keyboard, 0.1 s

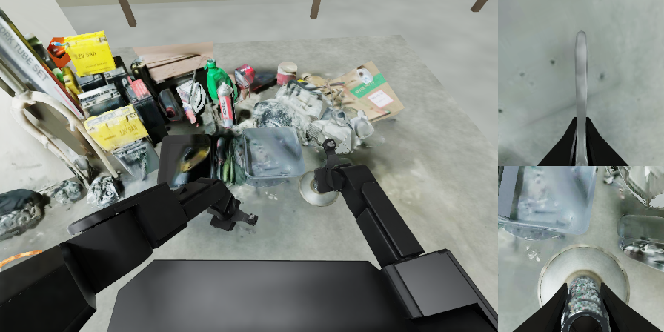R 223 600 332, -10 87 49, 98 -1 20, 34. L -62 749 236, 16 98 -8, -34 -3 -94, 9. Base. Camera 780, 0 85 53, 100 0 0

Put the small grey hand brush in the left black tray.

R> x34 L> d2 r16 x9
